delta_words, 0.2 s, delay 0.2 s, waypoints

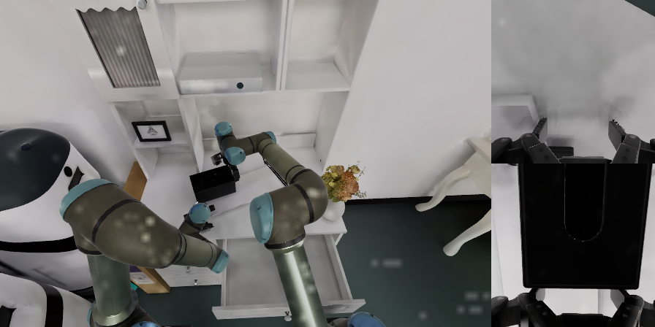R -81 900 782, 8 100 4, -36 -1 93, 84. L -252 974 604, -23 82 53, -92 0 -39, 78. Camera 988, -2 72 69, 100 2 0

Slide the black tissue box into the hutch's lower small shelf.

R left 59 down 6 near 24 tipnear 1 close 1 L right 0 tipaway 0 open 1
